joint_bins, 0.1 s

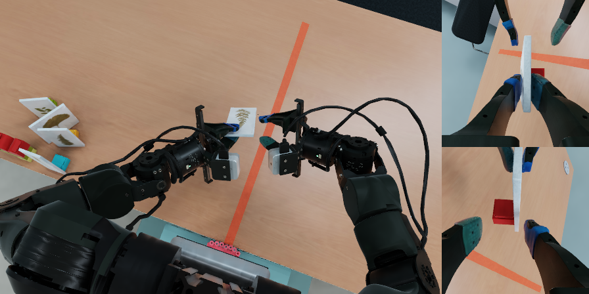R joints 35 27 -52 63 -44 24 45, 320 0 161, 15 87 -47, 61 29 74, 38. L joints 1 -42 43 103 24 1 10, 292 56 177, 76 -52 -38, -58 -29 -76, 5. Camera 48 -2 915, 26 9 -96, 34 -94 0

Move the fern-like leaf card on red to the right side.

129 125 127 125 127 127 127 104 128 128 128 128 128 128 128 0
